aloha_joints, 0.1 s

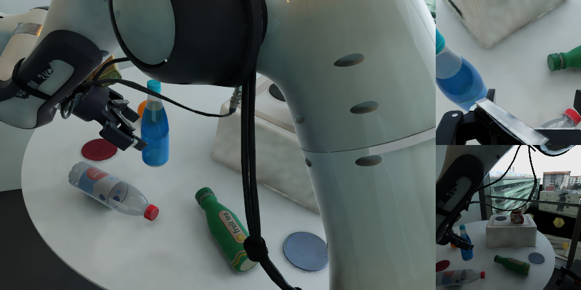R joints 33 37 7 -92 -45 100 -40, 569 250 179, 17 -69 -71, -98 -18 -6, 88. Camera -123 217 702, 77 -14 -62, -12 -99 8
[0.577, 0.639, 0.119, -1.602, -0.782, 1.747, -0.703, 1.00]

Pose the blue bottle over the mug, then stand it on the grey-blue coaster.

[0.619, 0.776, 0.107, -1.458, -0.892, 1.738, -0.796, 1.00]
